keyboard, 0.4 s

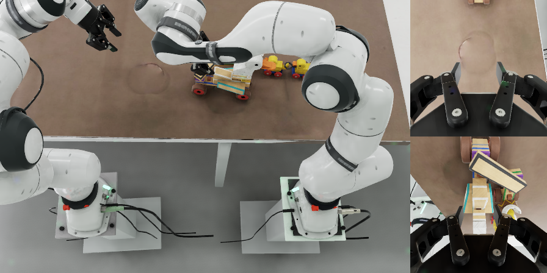R 21 994 642, 52 86 -3, 10 -3 99, 55. L -286 935 690, 47 88 -7, -14 -1 -99, 57. Camera 1153, 0 93 36, 100 0 0

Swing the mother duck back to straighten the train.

L> a9 f1 w1
